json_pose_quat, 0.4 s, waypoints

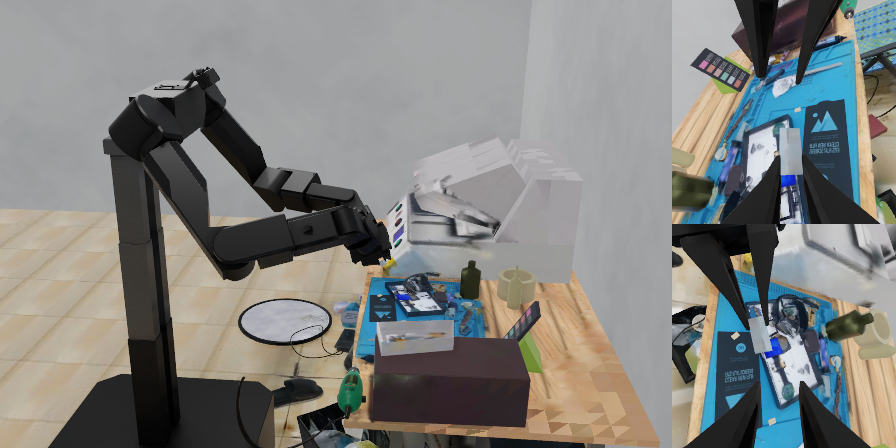R 553 -96 149, 37 65 -67, 89 -3 46, 29. L 544 -23 114, 42 -81 -40, -87 -24 -43, 15. Camera 625 -1760 846, -11 93 -34, 99 11 0
{"right": {"position": [0.553, -0.096, 0.149], "rotation": [0.077, -0.595, -0.693, -0.400], "gripper": 0.029}, "left": {"position": [0.544, -0.023, 0.114], "rotation": [0.162, 0.588, -0.595, 0.524], "gripper": 0.015}}

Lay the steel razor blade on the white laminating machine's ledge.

{"right": {"position": [0.581, -0.148, 0.128], "rotation": [0.063, -0.737, -0.530, -0.415], "gripper": 0.030}, "left": {"position": [0.539, 0.066, 0.143], "rotation": [0.118, 0.715, -0.420, 0.546], "gripper": 0.000}}
